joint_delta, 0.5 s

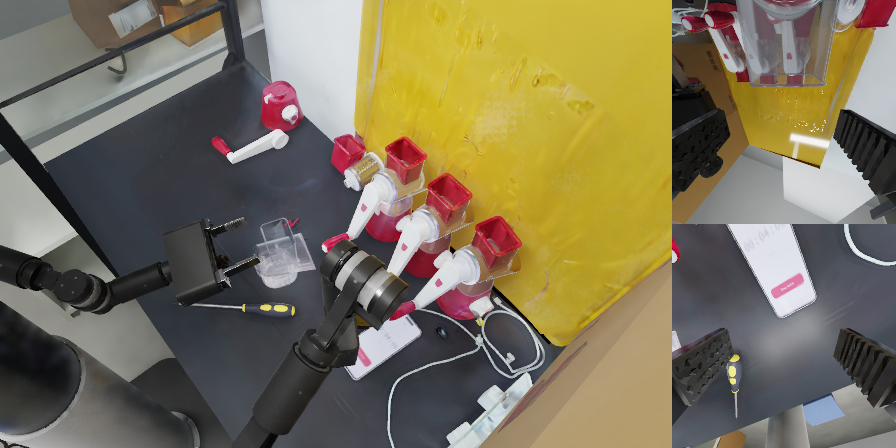R joints -72 86 84 -109 7 126 42, 449 -288 117, 0 -1 -100, -57 -82 1, 80. L joints -70 -103 153 -91 -56 -40 -96, 426 -50 163, 92 -35 15, 35 94 2, 80. Camera 253 -499 947, 35 40 -85, 75 -66 1

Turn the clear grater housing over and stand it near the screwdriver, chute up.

L539501501446498524540500
